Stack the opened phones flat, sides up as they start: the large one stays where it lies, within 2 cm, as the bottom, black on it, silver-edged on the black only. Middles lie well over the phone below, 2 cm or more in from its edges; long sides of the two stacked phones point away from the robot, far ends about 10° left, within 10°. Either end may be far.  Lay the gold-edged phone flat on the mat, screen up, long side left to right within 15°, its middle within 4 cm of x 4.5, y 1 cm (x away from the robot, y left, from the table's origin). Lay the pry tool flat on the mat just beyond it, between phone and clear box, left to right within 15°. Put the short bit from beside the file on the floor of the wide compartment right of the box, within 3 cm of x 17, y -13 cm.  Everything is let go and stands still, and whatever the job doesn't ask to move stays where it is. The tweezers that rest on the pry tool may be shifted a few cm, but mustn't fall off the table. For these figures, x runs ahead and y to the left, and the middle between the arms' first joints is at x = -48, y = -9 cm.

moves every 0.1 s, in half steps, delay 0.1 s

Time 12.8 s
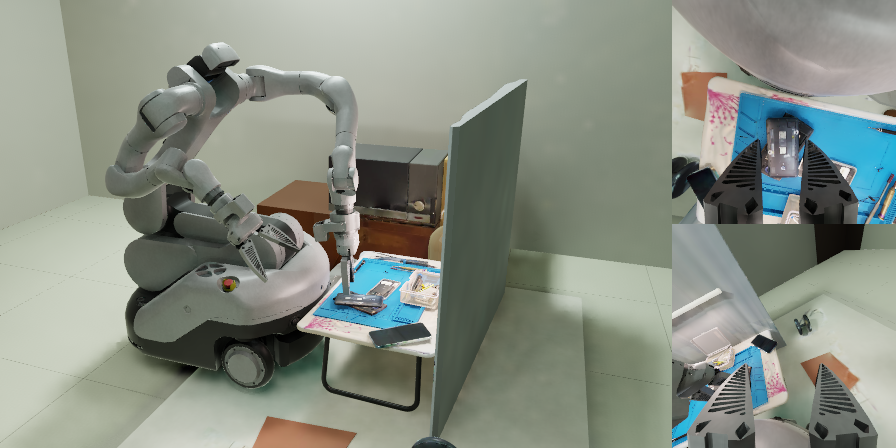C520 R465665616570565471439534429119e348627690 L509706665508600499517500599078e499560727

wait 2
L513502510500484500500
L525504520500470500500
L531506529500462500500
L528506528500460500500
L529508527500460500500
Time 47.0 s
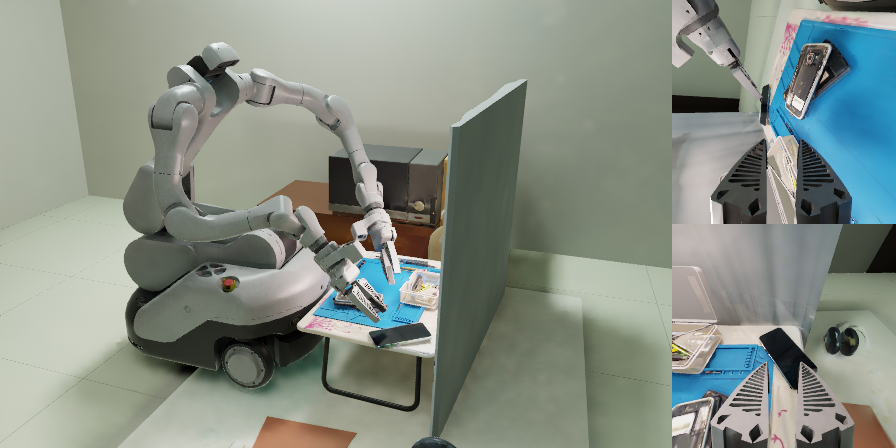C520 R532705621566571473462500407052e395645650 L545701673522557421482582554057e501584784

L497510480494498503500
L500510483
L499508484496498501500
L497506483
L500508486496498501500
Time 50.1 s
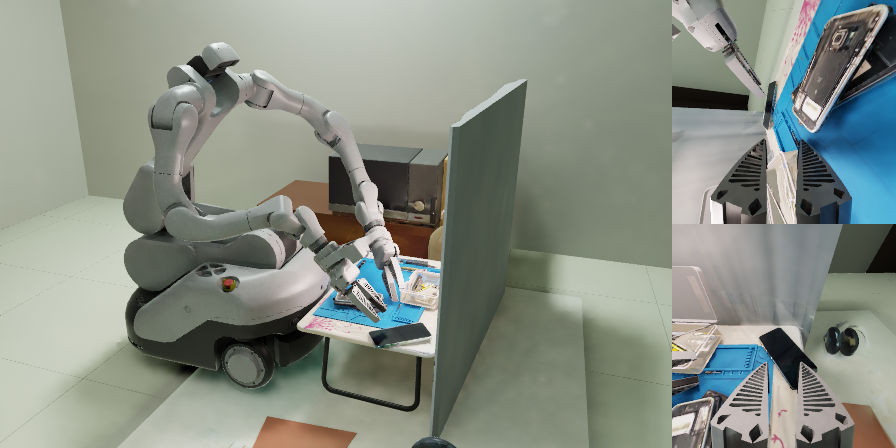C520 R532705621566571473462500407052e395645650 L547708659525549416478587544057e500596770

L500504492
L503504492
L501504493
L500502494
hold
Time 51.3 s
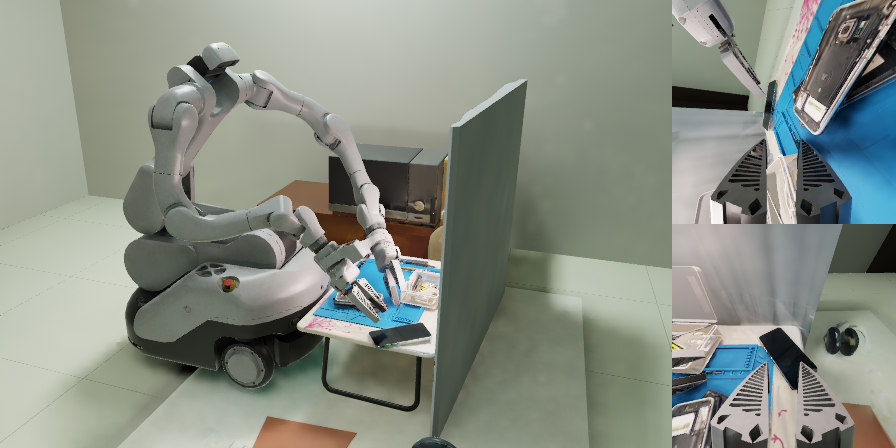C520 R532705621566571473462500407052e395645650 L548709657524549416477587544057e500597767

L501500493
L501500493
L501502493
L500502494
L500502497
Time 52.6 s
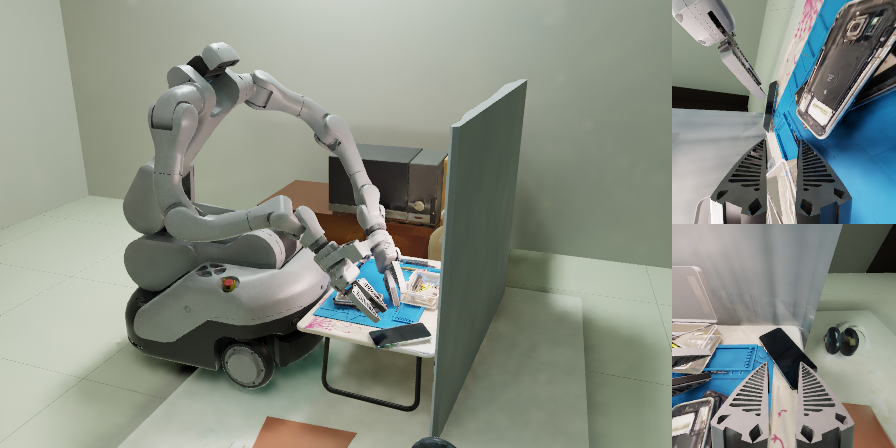C520 R532705621566571473462500407052e395645650 L548709655524549416477587544057e500598765

hold
L499500496
L497500491
L494500486
L493500484
L492500486
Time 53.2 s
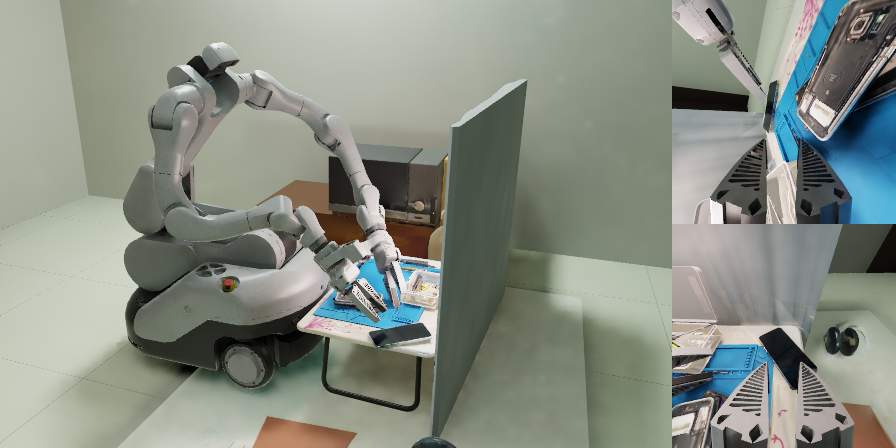C520 R532705621566571473462500407052e395645650 L548709654525549416477587544057e500598765

L493500487
L492500486
L492500486
L493496493
L494494497
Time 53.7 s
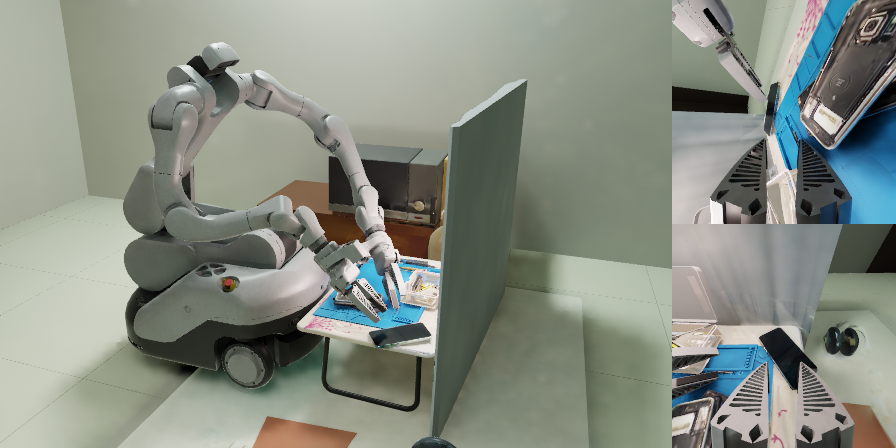C520 R532705621566571473462500407052e395645650 L547709651525549416477587544057e500598764

L496484516
L496476530
L497478540
L500484537
L500488531
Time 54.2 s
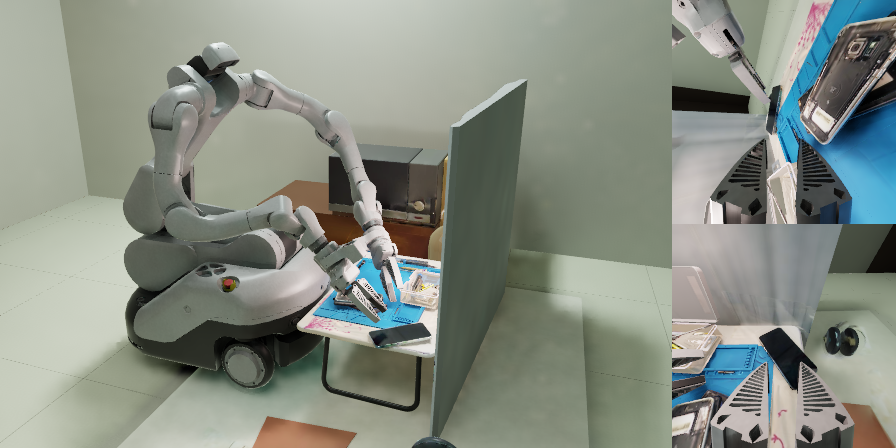C520 R532705621566571473462500407052e395645650 L545706656524549416477587544057e501595770

L500490525
L497492520
L498492516
L498492513
L499492510
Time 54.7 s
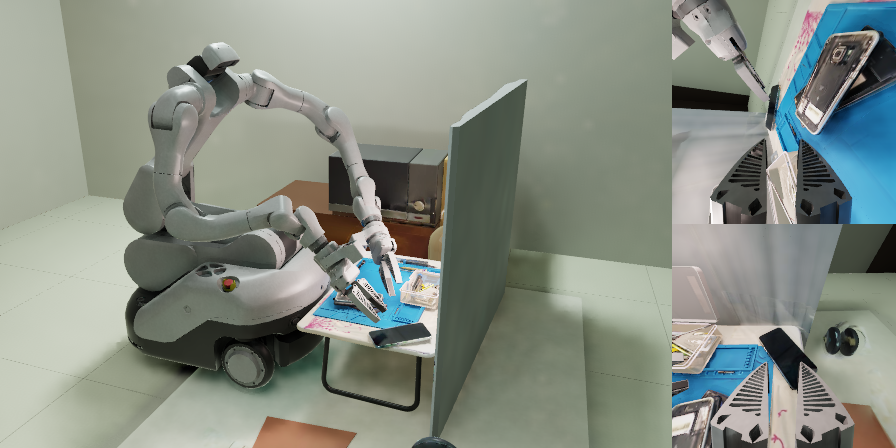C520 R532705621566571473462500407052e395645650 L545704661525549417476587544057e501593775

L497494508
L497494508
L497494508
L499496504
hold
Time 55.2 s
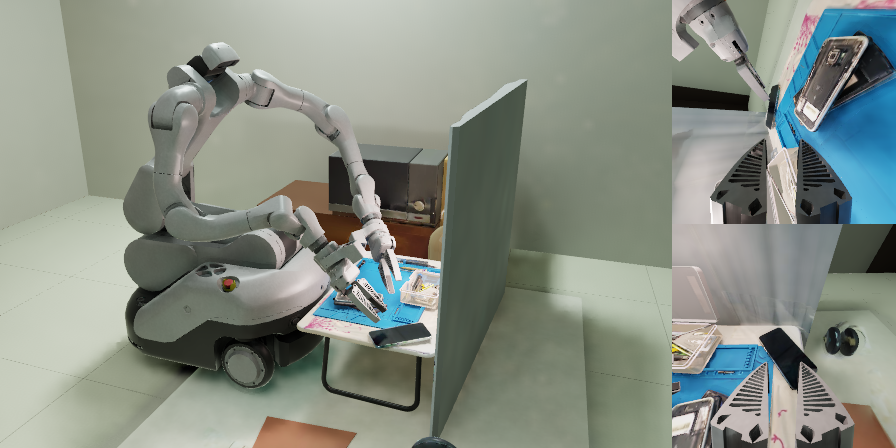C520 R532705621566571473462500407052e395645650 L545703664525549417476587544057e501591778

hold
hold
hold
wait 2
R504502510499500499496 L499496507
R510502521 L498496516
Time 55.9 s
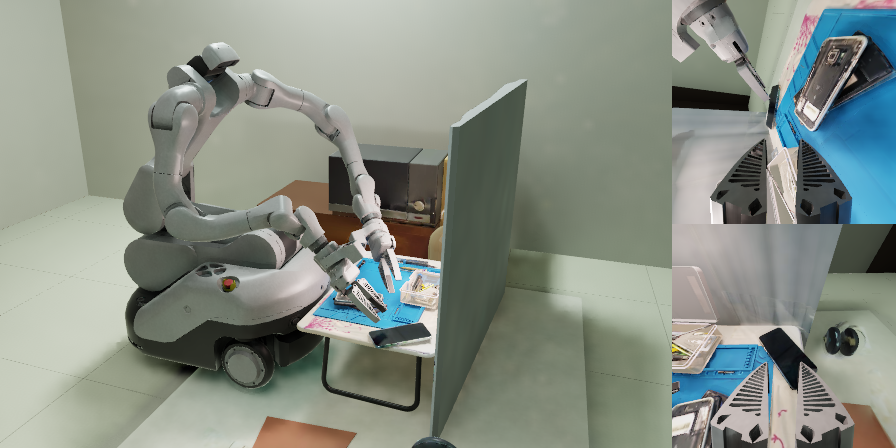C520 R532705621566571473462500407052e395645650 L545703664525549416477587544057e501591778

R511506528499500496500 L500494520
R513504527 L497494520
R510506527499500496500 L497494520
R508504528 L497494520
R510506527499500496500 L498494518
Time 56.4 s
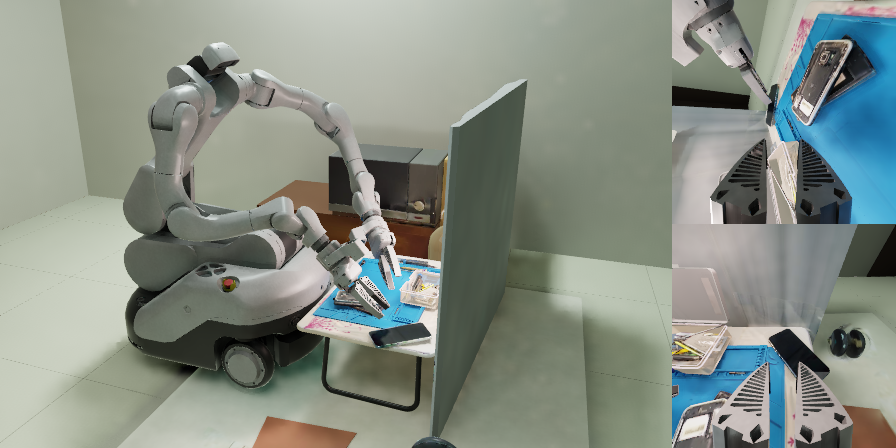C520 R535705627568568473462500407048e395645653 L545702669525549416477587544057e500590781

R510506527497500494495 L498494518
R510506527499500496495 L498496518
R510506530499500496500 L497494520
R511506528 L497494520
R511506528497500497500 L498494518
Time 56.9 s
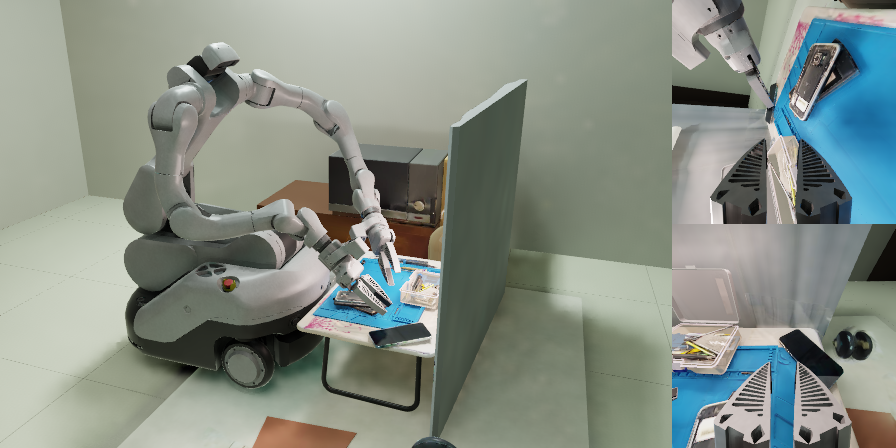C520 R537707635570565472462500407043e394645657 L545701674525549416477587544057e500588785

R513504527496500496500 L498494518
R515500524497500494500 L497494520
R514502523 L497496511
R514504520499500496500 L497498503
R515502518 L496498499
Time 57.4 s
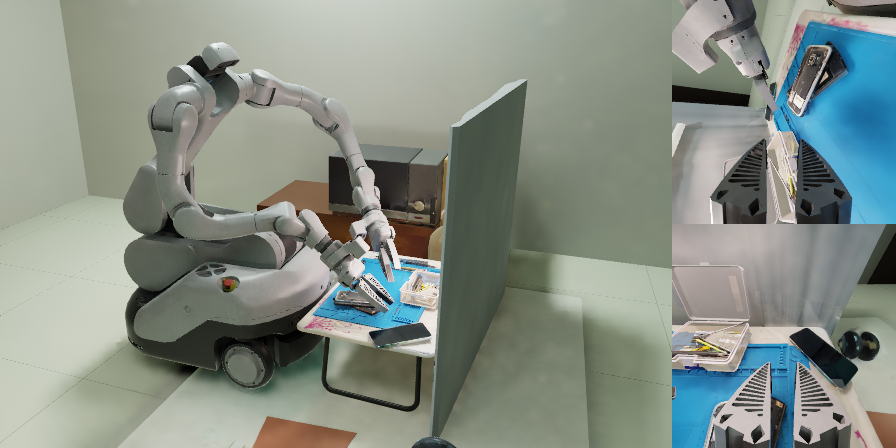C520 R539709642572563471462500407043e394645660 L545700678525549417477587544057e499587788

R514502517 L496498499
R514500517499500496500 L496500499
R514498514
R513500513
R510498507
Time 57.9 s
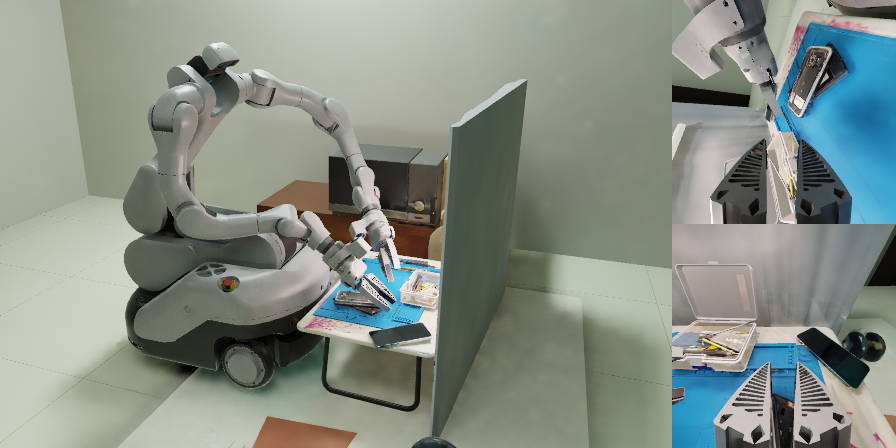C520 R541710646573561471462500407043e395645663 L545700678525549416477587544057e499587788

R508498506
R511500506
R511500506497500497500
R511498506
R510500507
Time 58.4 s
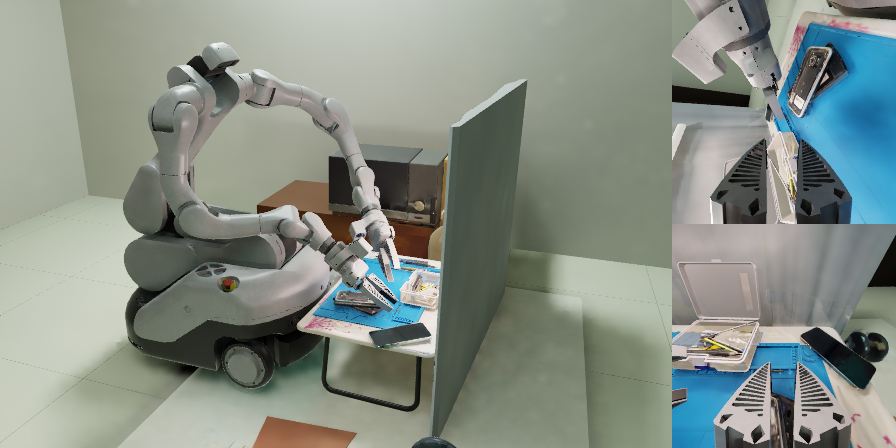C520 R543711648574561470462500407043e396645664 L545700678525549416477587544057e499587788

R510500504
R510498504
R510498504
R508498506
R510498504499500496500
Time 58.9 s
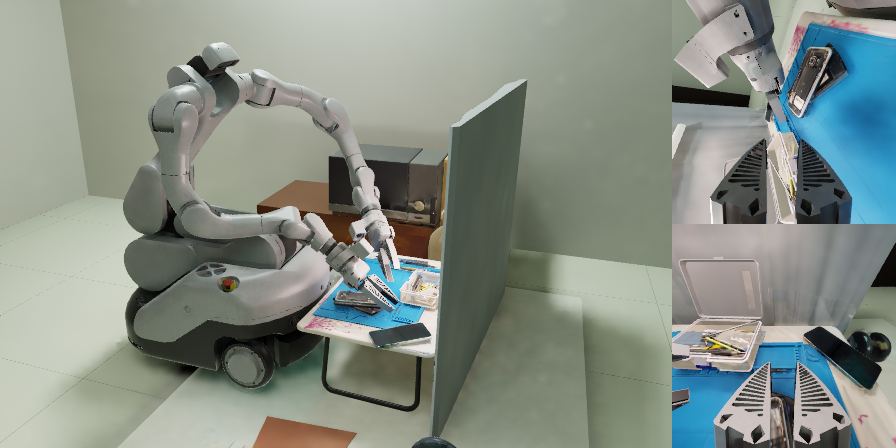C520 R544712649574561470462500407043e397645665 L545700678525549416477587544057e499587788

R510498504
R508500506
R508500506
R510498507
R510498507
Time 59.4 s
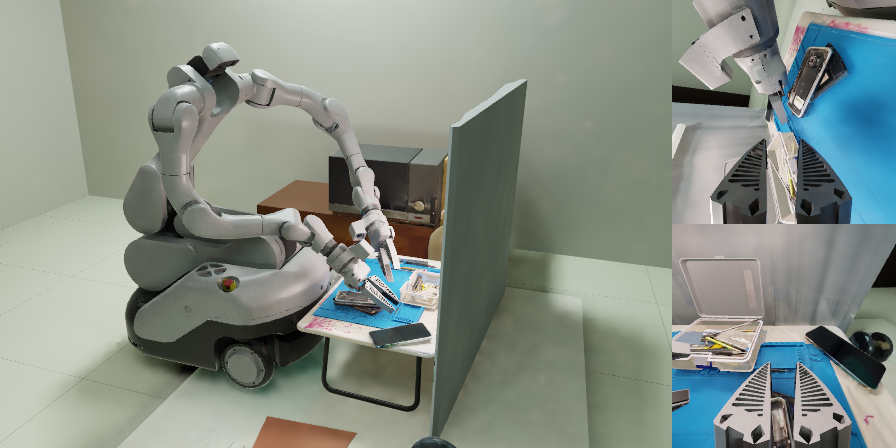C520 R545713650574560470462500408043e398644666 L545700678525549416477587544057e499587788

R508496506
R507494501
R507494501
R506494500
R504496501
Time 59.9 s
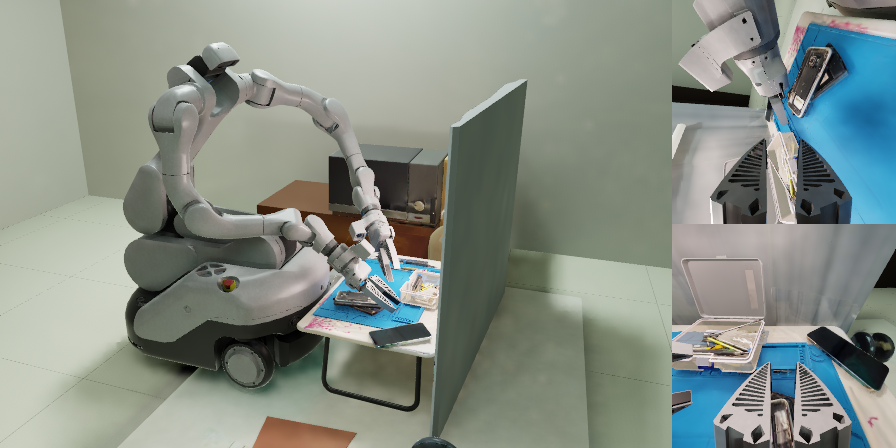C520 R545713651575559470462500408043e399644666 L545700678525549416477587544057e499587788

hold
hold
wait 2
R500504500500500500495
R500506500500500500495
R501508499
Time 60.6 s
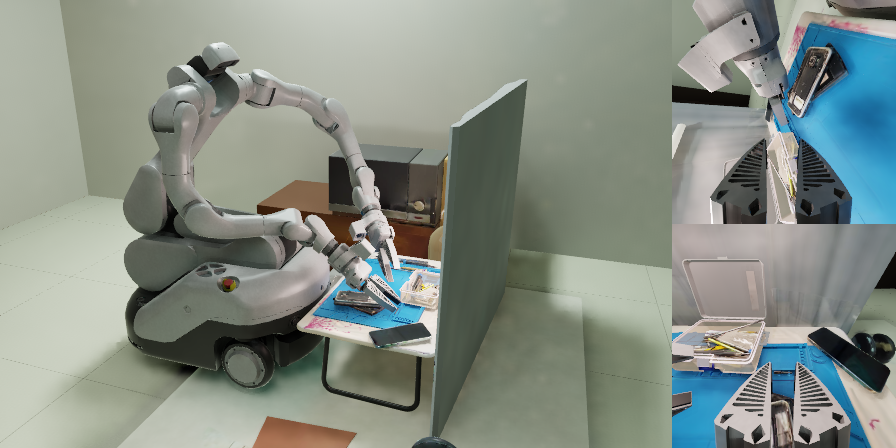C520 R546713651575559470462500407041e399644666 L545700678525549416477587544057e499587788

R503508500
R503506500
hold
R501504499
R501504499
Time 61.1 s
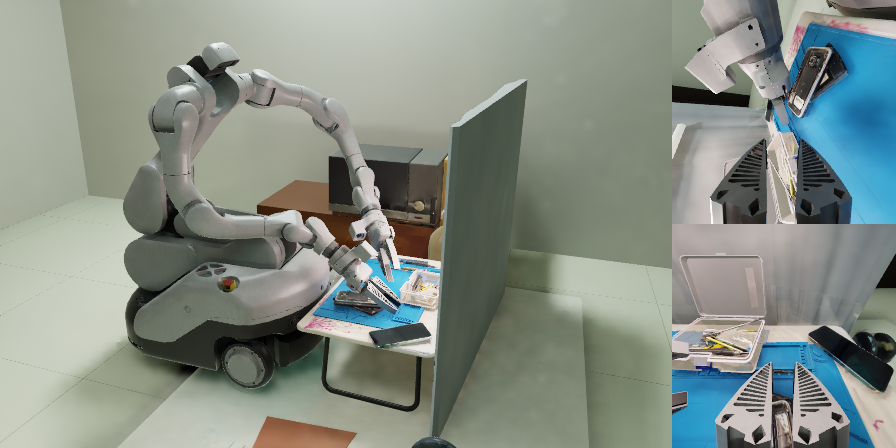C520 R546715651575559470462500407037e400644666 L545700678525549416477587544057e499587788

R500504500
R500504500
hold
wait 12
R500502500500500500495
R500502500500500500495
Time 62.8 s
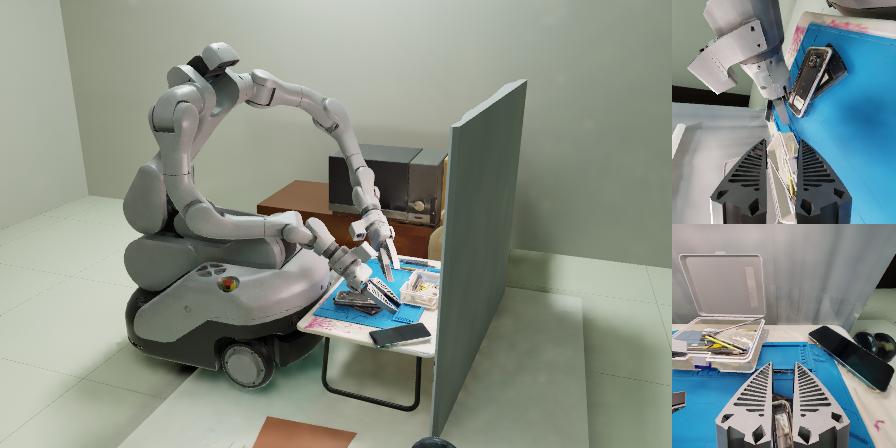C520 R546715651575559469462500407037e400644666 L545700678525549416477587544057e499587788

R497502500
R496502499
R493502499
R492504500
R492506500
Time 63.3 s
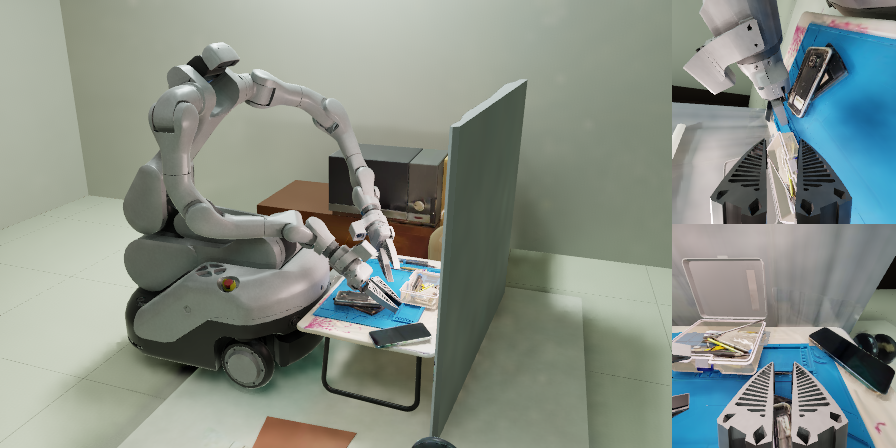C520 R547714651576558470462501407032e400644666 L545700678525549416477587544057e499587788

R492508497
R492508497
R494506497
R496502499
hold
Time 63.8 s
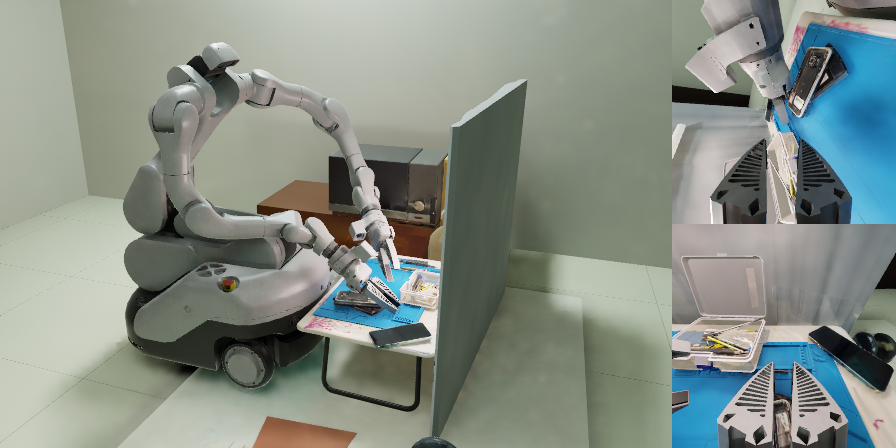C520 R546714651575559470462500407032e399644666 L545700678525549416477587544057e499587788

hold
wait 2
R500502500500500500506
R500500500500500500506
hold
hold
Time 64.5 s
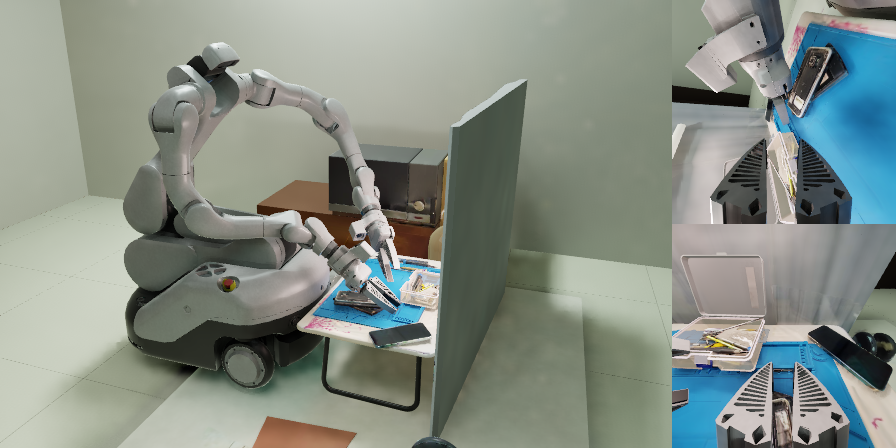C520 R546715651575559469462500407036e399644666 L545700678525549416477587544057e499587788

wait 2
R503500500
R504502499
R504502499
R508498500
R507496501
R507496501
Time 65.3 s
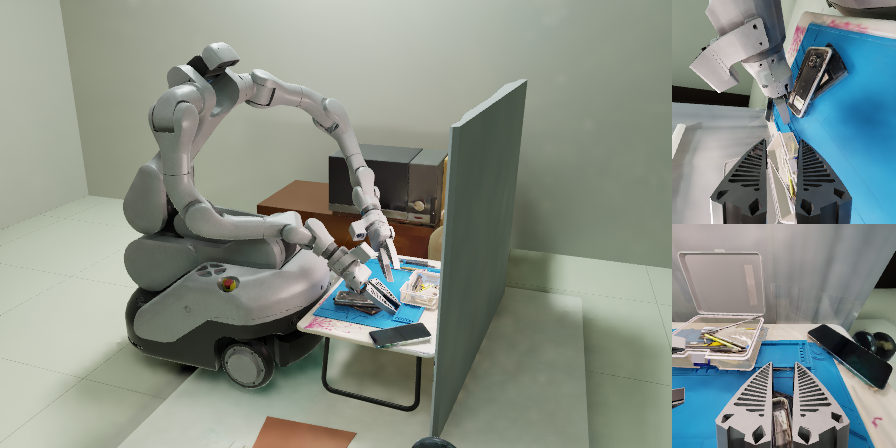C520 R546716650575559469462500407037e399644666 L545700678525549416477587544057e499587788

R507496501
R507496501
R506496503
R504496501
R504496501
R504496501
R504496501
R504496501
R504496501
R504496501
R504496501
R503494503
R500494503
R500494503
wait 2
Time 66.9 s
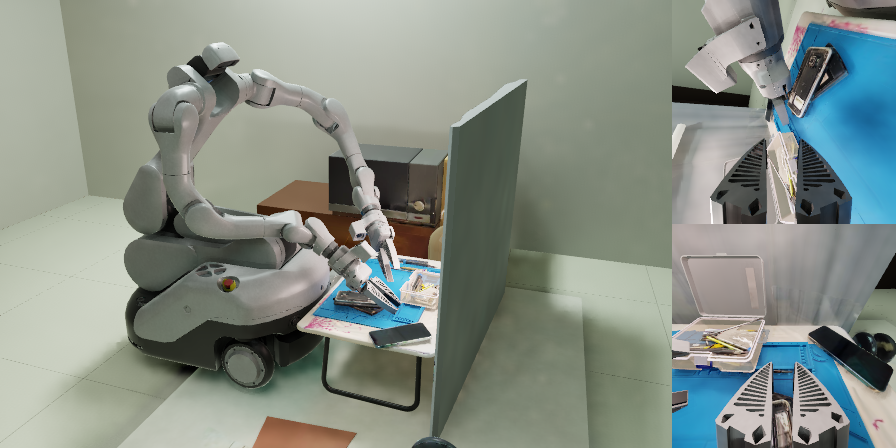C520 R546715651575559469462500407037e399644666 L545700678525549416477587544057e499587788

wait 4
R501500499
R504502499
hold
R506498500
R504496501
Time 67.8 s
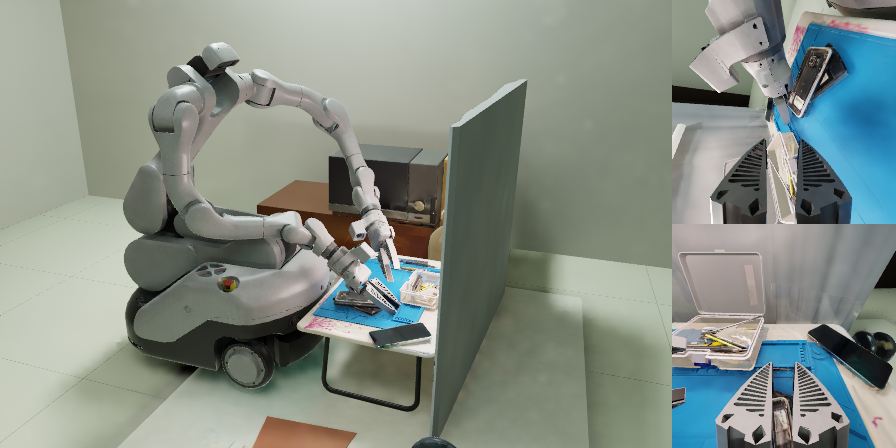C520 R545716651575559469462500407037e399644666 L545700678525549416477587544057e499587788

R504496501
R504496501
R504496501
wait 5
R500500500
R501502499
hold
hold
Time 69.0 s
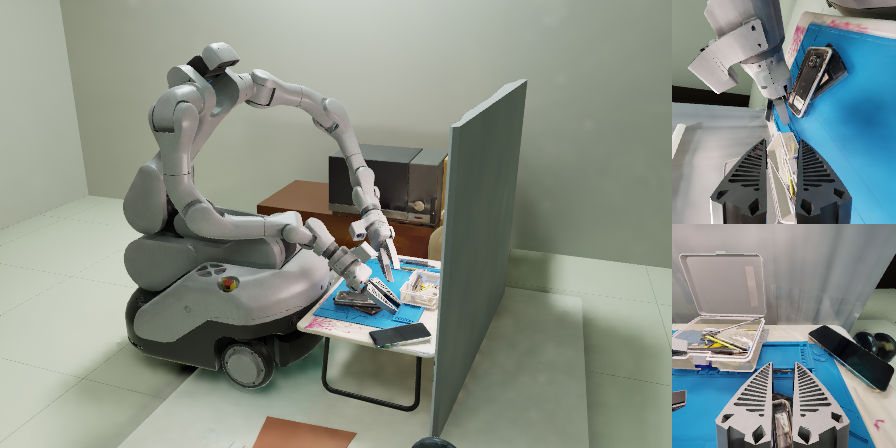C520 R546715651575559469462500407037e399644666 L545700678524549416477587544057e499587788

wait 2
R500498500
R501494499
R503490497
R503488494
R499494490
R496500487
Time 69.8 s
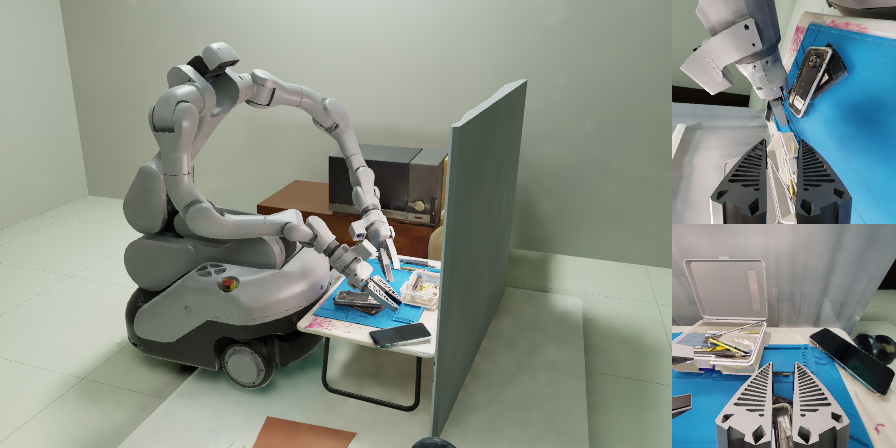C520 R547713651575558470463500407037e400644666 L545700678524549416477587544057e499587788

R494504486
R493506487
R493506490
R493506490
R490508490
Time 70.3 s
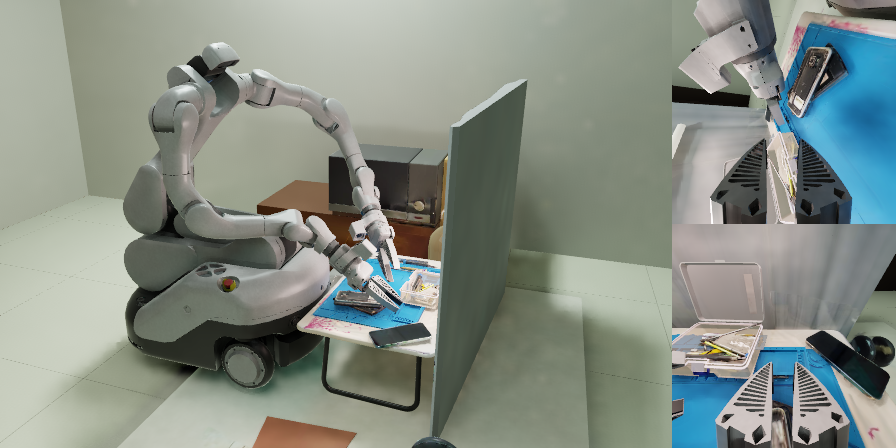C520 R547712649576558469462500407037e400644665 L545700678524549416477587544057e499587788

R490510490
R489510491
R489510491
R490512496
R492514497
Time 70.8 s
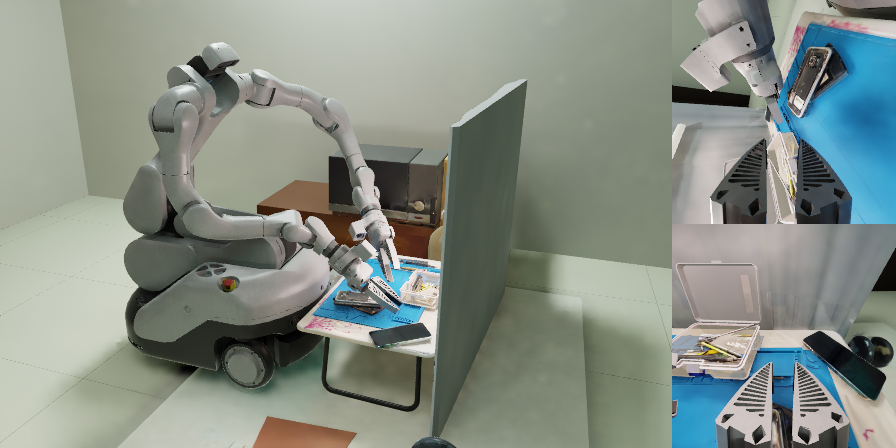C520 R547712647576558469463500407037e399644664 L545700678524549416477587544057e499587788

R490514499
R493512499
R493510499
R493508499
R494508500
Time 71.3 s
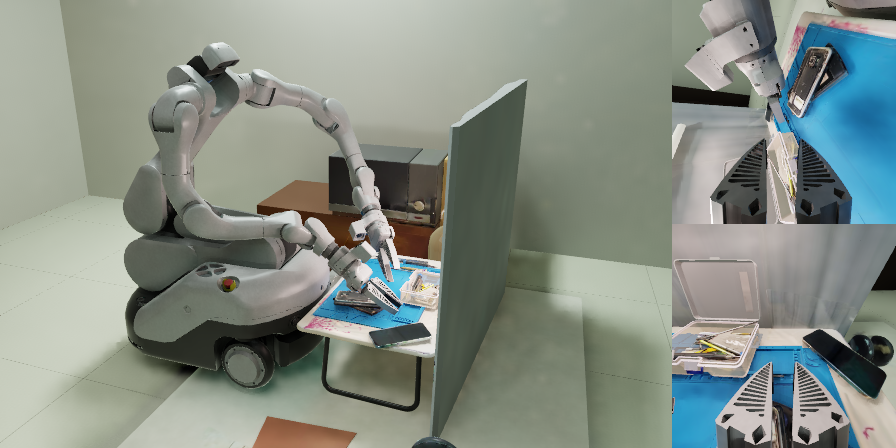C520 R546713647575558469463500407037e399644664 L545700678524549416477587544057e499587788

R493508499
R496506499
R496504499
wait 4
R497504500
R497506500
R496504501
R496502501
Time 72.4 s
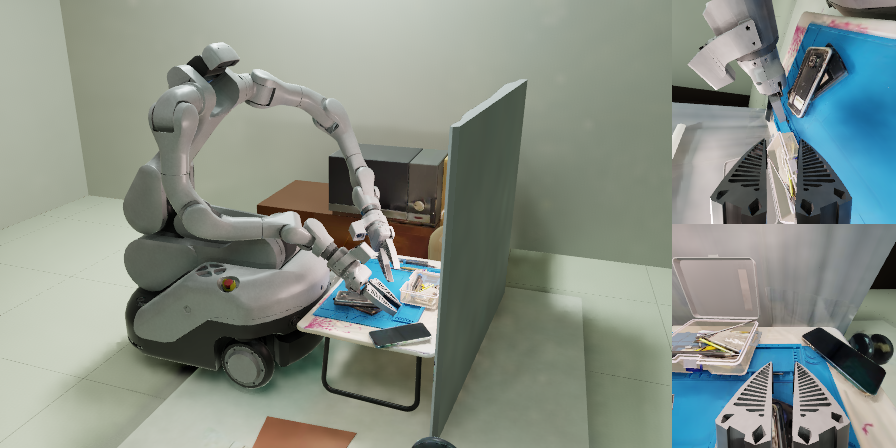C520 R545714647575559469462500407037e398645664 L545700678524549416477587544057e499587788

R496502501
hold
R497500503
R497500503
R494502503
R494502503
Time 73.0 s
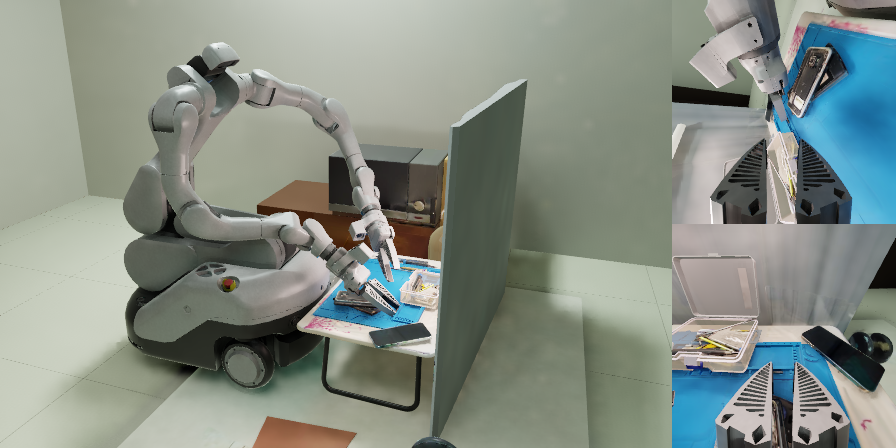C520 R545715647575559470462500407037e397645664 L545700678524549416477587544057e499587788

R497502503
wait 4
R497500503
R497498503
R497496503
R499494501
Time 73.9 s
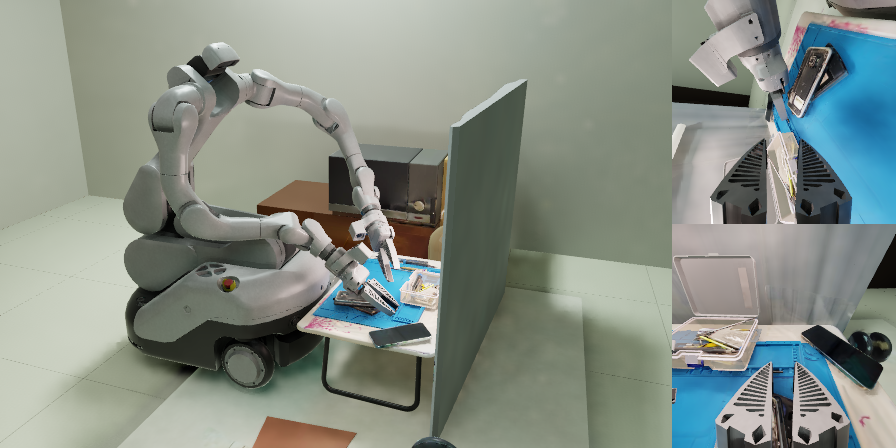C520 R544715647575559469462500407037e397645664 L545700678524549416477587544057e499587788

R504488504499500499505
R507486507499500499505
R510488510
R511488509
R511488506
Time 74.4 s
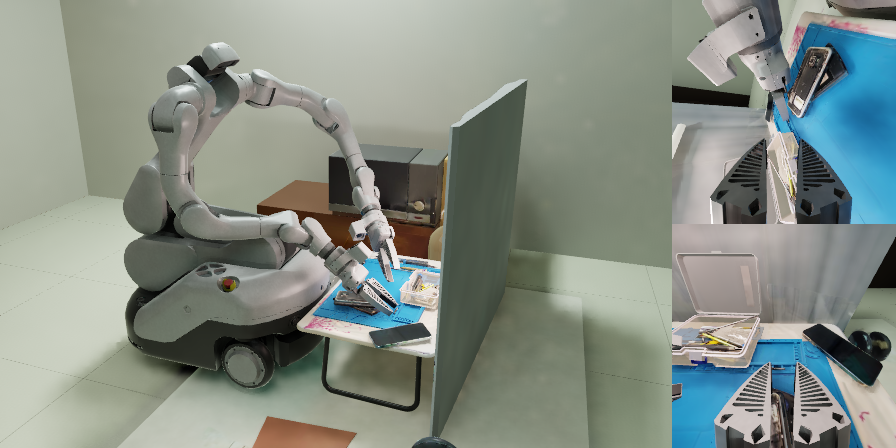C520 R543715649574559469462499407041e397645665 L545700678524549416477587544057e499587788

R513486504
R516486504
R516486504
R514486503
R514488503
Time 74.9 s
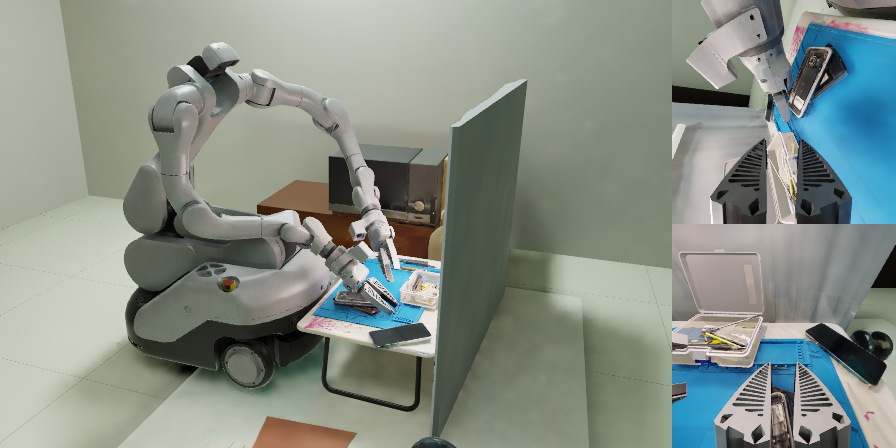C520 R544715650574560469462499407041e397644666 L545700678524549416477587544057e499587788

R516488504
R517488506
R517488506
R500500500500500500500
R500500500
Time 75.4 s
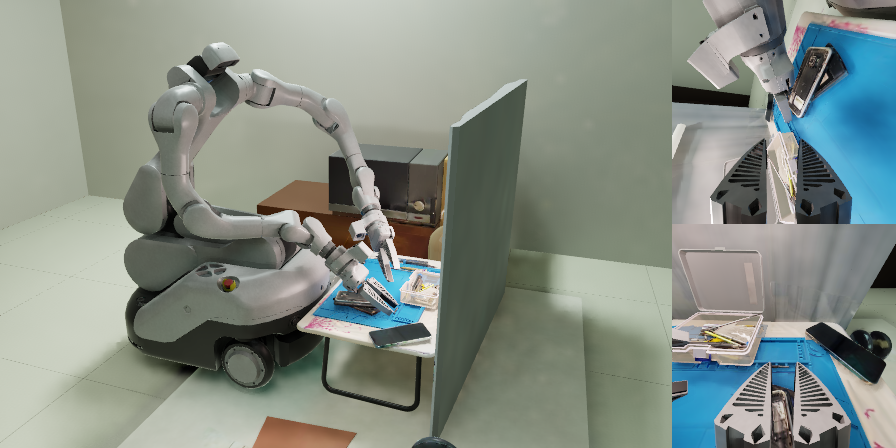C520 R543716651574560469462498408041e397644666 L545700678524549416477587544057e499587788

R501496493
R501496493
R499492484
R497492486
R500488494
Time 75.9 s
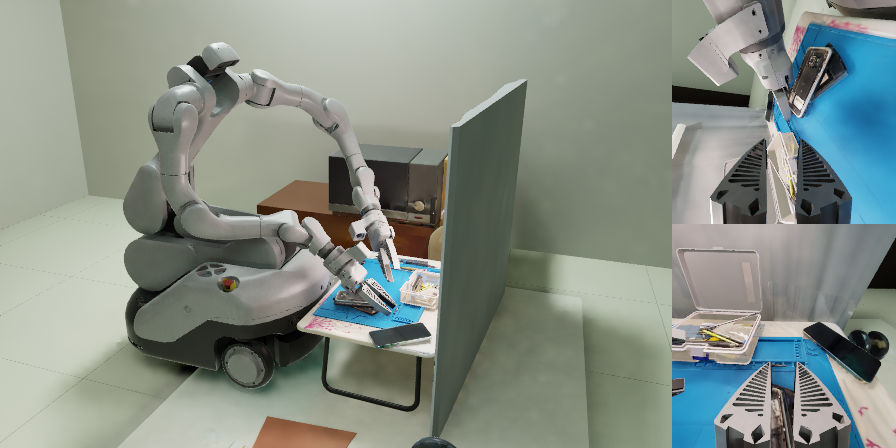C520 R542715649574560468462498408041e396645665 L545700678524549416477587544057e499587788

R503486500
R504480499
R503478497
R503484497
R503492497
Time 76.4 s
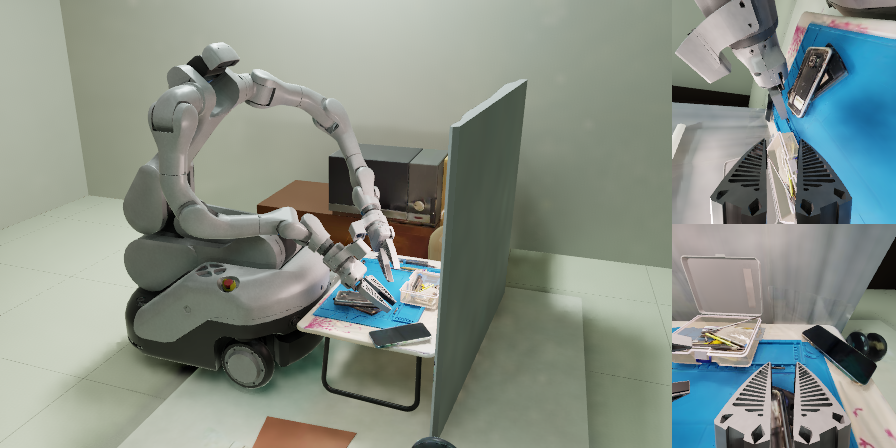C520 R542713649574560469462498407041e396645665 L545700678524549416477587544057e499587788

R503494497
R503494497
R503494497
R504496496
R503496497
R501496499
R503496500
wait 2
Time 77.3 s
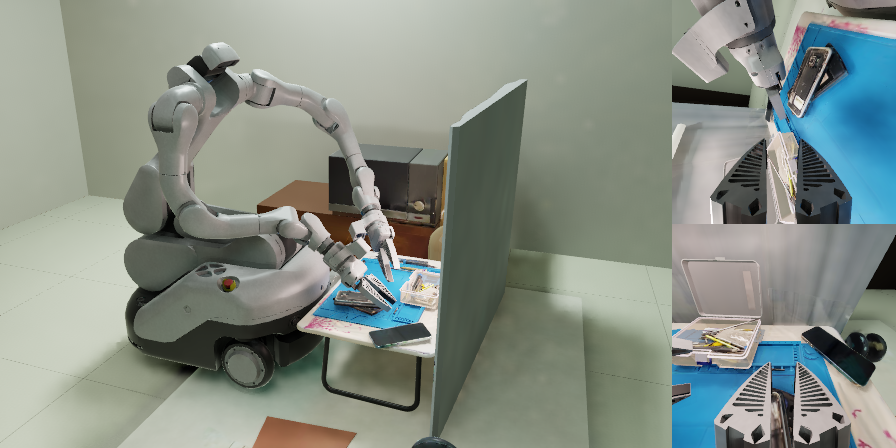C520 R542712649574560469462498407041e396645664 L545700678524549416477587544057e499587788

R506500503503502503500e513500496
R517498509506502509500e535496488
R527488516507500513500e554494481
R525482514504500510500e550492482
R517484506e527496490
R508492500
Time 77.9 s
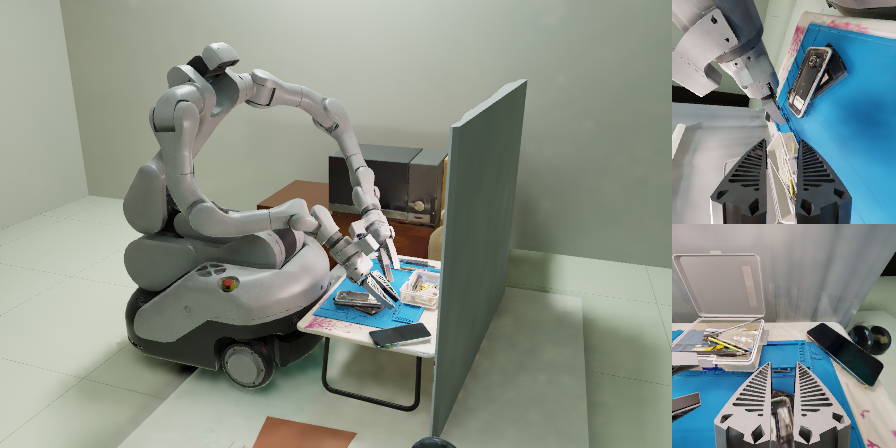C520 R545711651568567471460500408041e403644662 L545700678524549416477587544057e499587788

hold
hold
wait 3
R500504500
R501508499
R503508500
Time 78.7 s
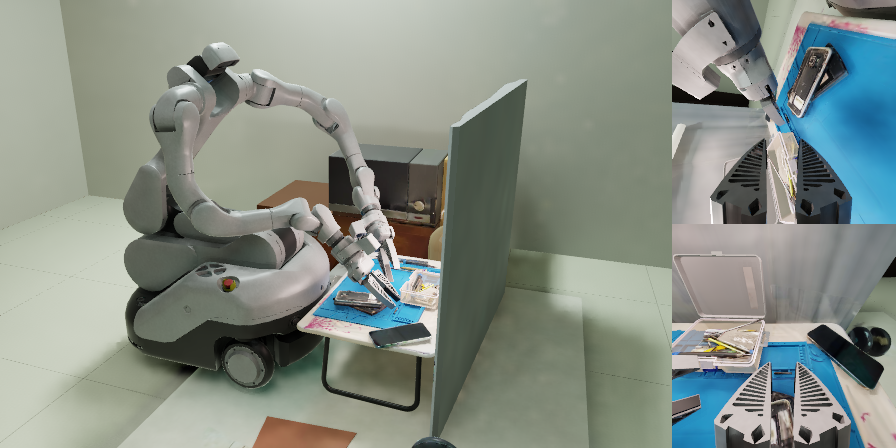C520 R545711651568567471461500408041e404644662 L545700678524549416477587544057e499587788

R506504500
R506502500e501498518
R506502500e501498521
R499510504
R499512501
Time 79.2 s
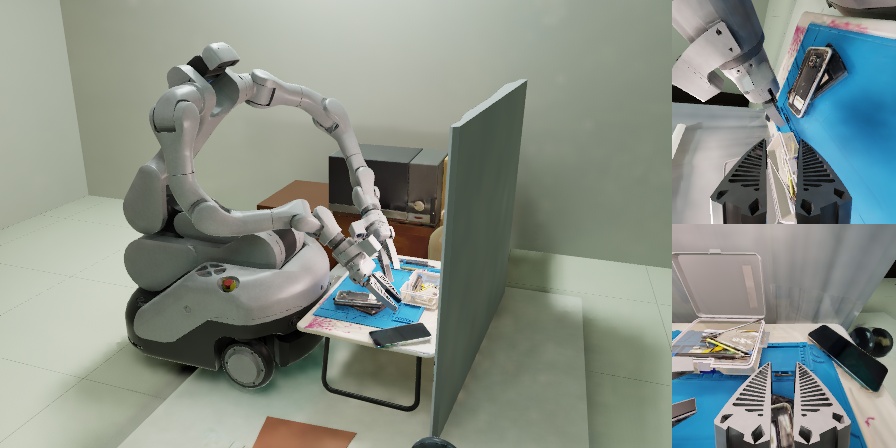C520 R546712651569567471461500408041e405643664 L545700678524549416477587544057e499587788

R500510497
R503504497
R503500497
R506500497
R506500497e501498516
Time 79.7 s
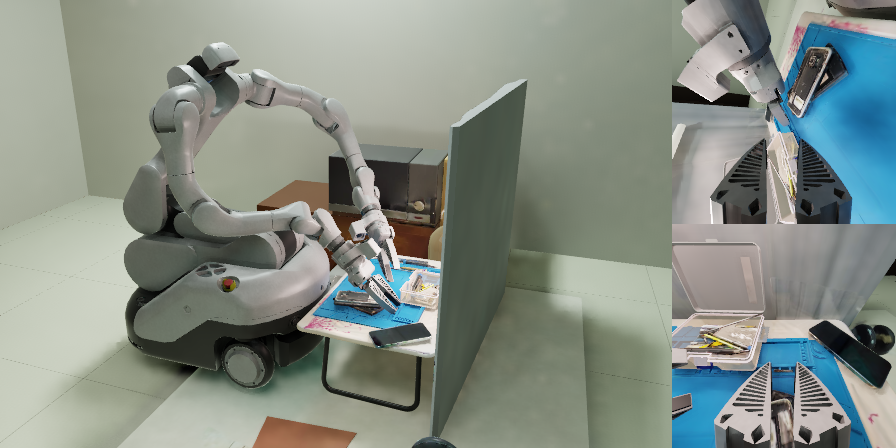C520 R546715651568567471461500408041e405643664 L545700678524549416477587544057e499587788

R506500497e500498517
R499506504
R496506501
R496502499
R497502497
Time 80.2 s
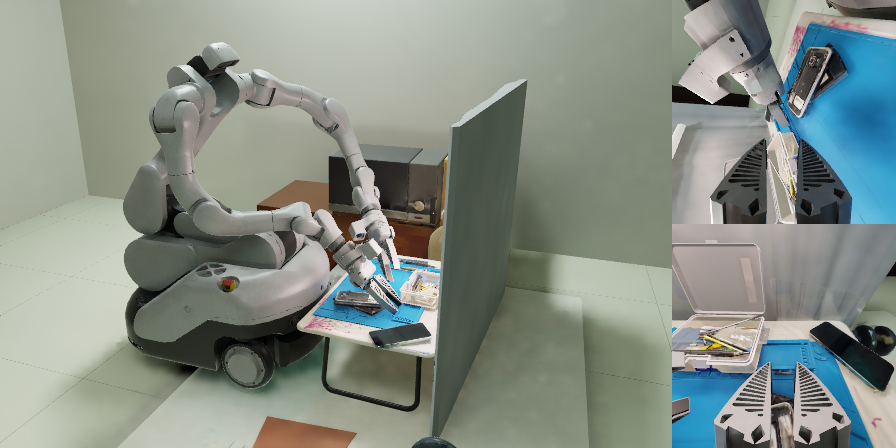C520 R547715651569567471461500408041e405643666 L545700678524549416477587544057e499587788

hold
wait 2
R499500499
R496500496
R496502496
R497504497
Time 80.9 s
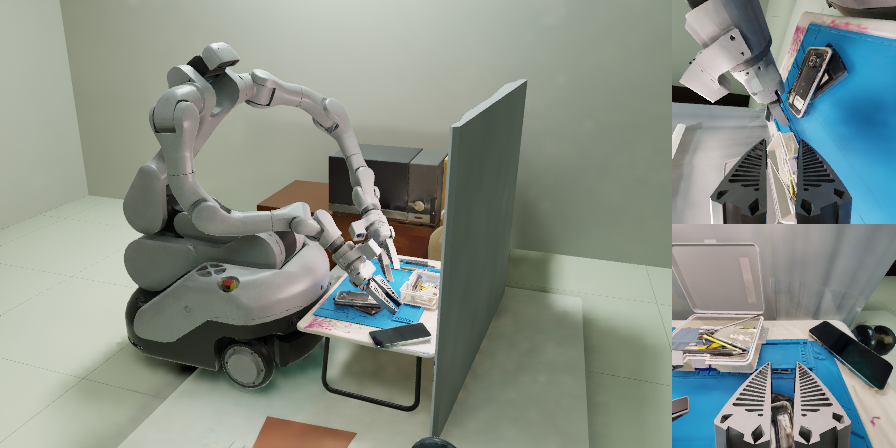C520 R546715651569567471461500408041e405643666 L545700678524549416477587544057e499587788

R499504499
hold
hold
hold
R500500497
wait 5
R501500499500500500495
R501500499500500500495
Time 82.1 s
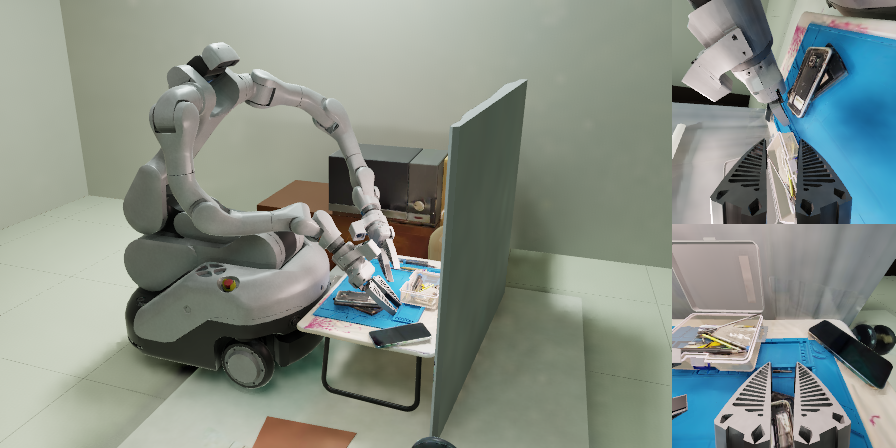C520 R546716651568567471461500408041e405643666 L545700678524549416477587544057e499587788

R500500497500500500495
R500500497500500500495
R500500497500500500495
R501500496
R500500494
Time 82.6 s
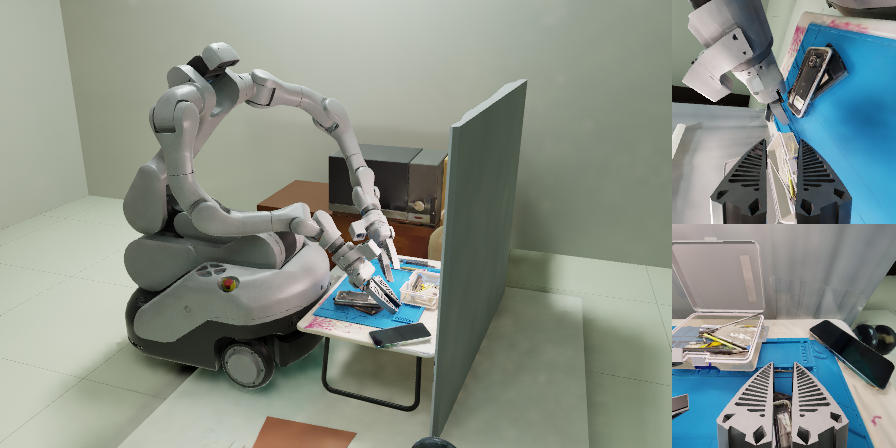C520 R546716651569567471461500408033e405643666 L545700678524549416477587544057e499587788

R499500496
R499500496
R499500496
R500500497
R499500496
R499500496
R500500497
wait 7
R500496497
R500494494
R500492497
R501490504
R503490509
R504490507
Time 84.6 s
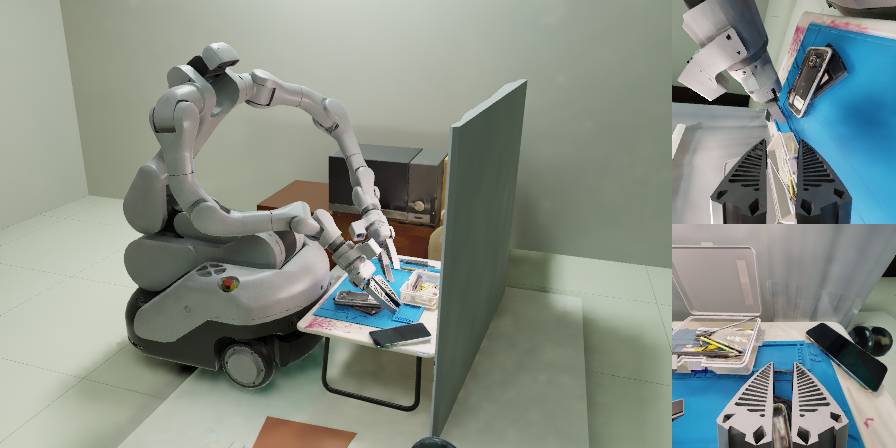C520 R546714649568567470461499408033e405643665 L545700678524549416477587544057e499587788

R510490504
R517492503
R518494502e515496510
R517496506e514494511
R516498507
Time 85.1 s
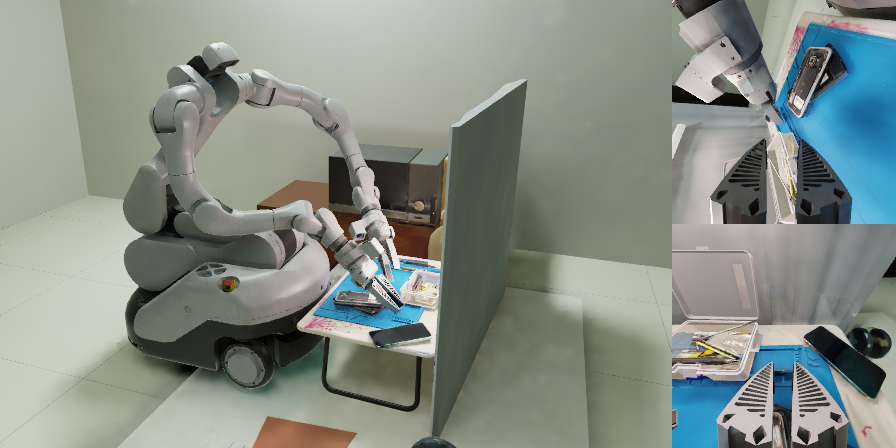C520 R548713647568567470460499408033e407643665 L545700678524549416477587544057e499587788

R516498504
R517496503
R517496503
R513496504
R513496504
